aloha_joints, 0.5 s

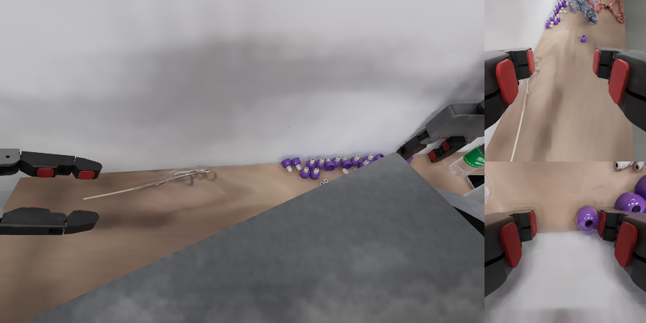R joints 97 -23 88 65 67 -80 3, 303 -865 21, 9 -4 -99, 43 90 1, 106. L joints -138 -54 117 -92 -102 96 57, 471 189 309, -13 -78 -61, -98 19 -4, 106. Torso joints 582. Base. Head -25 55. Camera 126 -28 778, 50 -22 -84, -42 -91 -1
[-2.405, -0.944, 2.038, -1.600, -1.776, 1.676, 0.988, 1.00, 1.691, -0.397, 1.544, 1.137, 1.166, -1.395, 0.047, 1.00, 0.582, 0.000, 0.000, 0.000, -0.436, 0.959]

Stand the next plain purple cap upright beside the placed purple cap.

[-2.405, -0.944, 2.038, -1.600, -1.776, 1.676, 0.988, 1.00, 1.690, -0.397, 1.547, 1.121, 1.167, -1.389, 0.040, 1.00, 0.582, 0.000, 0.000, 0.000, -0.434, 0.957]
